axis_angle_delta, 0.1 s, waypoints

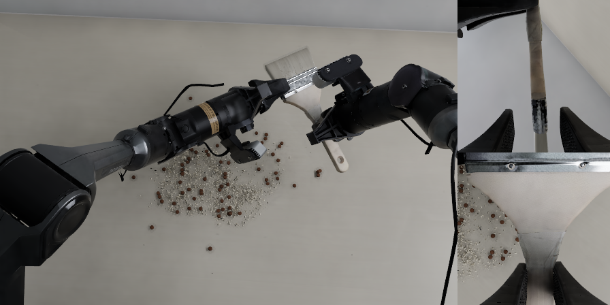R 396 -159 136, 25 40 -88, 61 -78 -18, 21. L 438 -71 176, 57 -80 -18, 25 38 -89, 37. Camera -9 -11 835, 44 2 -90, 5 -100 0

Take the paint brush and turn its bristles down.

right position: -0.1 0.0 0.0; rotation: -0.47 0.49 0.74 0.6; gripper: 0.0
left position: 0.9 -0.7 -0.3; rotation: 0.51 0.74 0.44 1.8; gripper: 3.6
